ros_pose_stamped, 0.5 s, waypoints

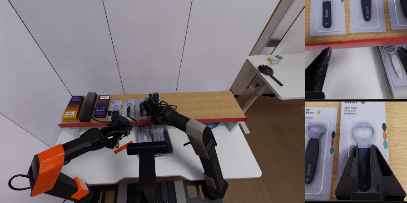R 400 -47 188, 81 -1 -58, -2 -100 -1, 18. L 288 135 199, 78 -6 -62, -7 -100 1, 92. Camera -106 -14 840, 64 -2 -77, -5 -100 -1
right_pose: {position: {x: 0.4000, y: -0.0469, z: 0.1880}, orientation: {x: -0.890, y: 0.010, z: -0.456, w: 0.002}}
right_gripper: {position: 0.0177}
left_pose: {position: {x: 0.2880, y: 0.1348, z: 0.1991}, orientation: {x: 0.901, y: -0.032, z: 0.433, w: 0.019}}
left_gripper: {position: 0.0916}

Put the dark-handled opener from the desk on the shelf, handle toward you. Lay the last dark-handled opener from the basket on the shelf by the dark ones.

right_pose: {position: {x: 0.4002, y: -0.0444, z: 0.1604}, orientation: {x: -0.890, y: 0.007, z: -0.456, w: -0.004}}
right_gripper: {position: 0.0320}
left_pose: {position: {x: 0.2613, y: 0.1706, z: 0.1716}, orientation: {x: 0.896, y: -0.039, z: 0.443, w: 0.021}}
left_gripper: {position: 0.0930}
